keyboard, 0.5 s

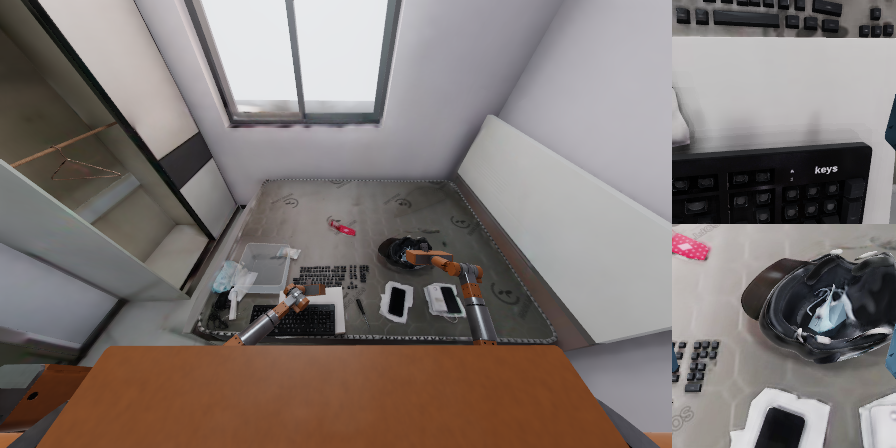R 393 760 529, 0 69 72, 100 2 -2, 88. L -111 927 401, 20 91 37, 98 -22 0, 88. Base. Camera 1148, 0 73 69, 100 0 0

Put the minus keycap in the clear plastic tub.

L> d87 f36 s65 k10 e1 j10
